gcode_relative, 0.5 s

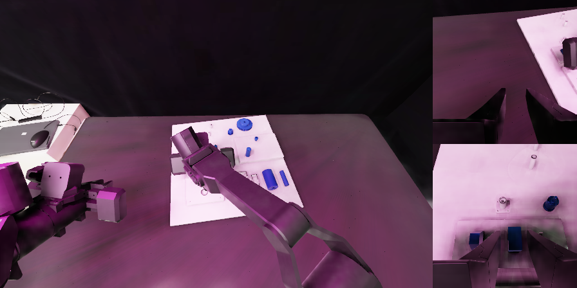R 520 60 33, 67 7 -74, 11 -99 1, 25. L 369 273 161, 76 -11 -64, -15 -99 0, 20. Camera 185 7 548, 60 1 -80, -1 -100 -3

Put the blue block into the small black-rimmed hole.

T1 G91 G1 X-4.6 Y-0.8 Z7.4 A0.1 B0.0 C0.0 S24.5
T2 G91 G1 X0.0 Y0.0 Z0.0 A0.0 B0.0 C0.0 S21.1
